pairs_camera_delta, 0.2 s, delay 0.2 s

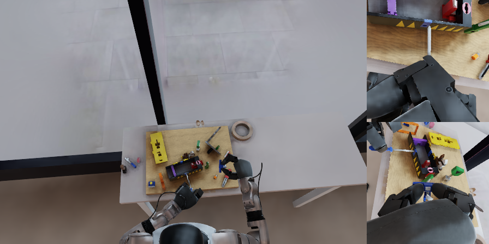R 175 192 1062, -74 6 67, -2 -100 6, 13, tips -11 67 124, -10 88 122, -47 34 57. L 38 317 1096, 28 12 95, 88 -44 -20, 11, tips 22 69 118, 27 87 123, 51 33 44. Camera 1173, -2 -49 -87

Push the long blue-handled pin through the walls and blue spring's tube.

R: position x=+0 y=+0 z=+0 rotation rx=+0.1 ry=+0.0 rz=+0.0 grip=-13 thumb thumb_x=+0 thumb_y=+0 thumb_z=+0 index index_x=+0 index_y=+0 index_z=+0 | L: position x=+1 y=+7 z=+12 rotation rx=-0.5 ry=-0.9 rz=-1.4 grip=-11 index index_x=+0 index_y=+0 index_z=+0
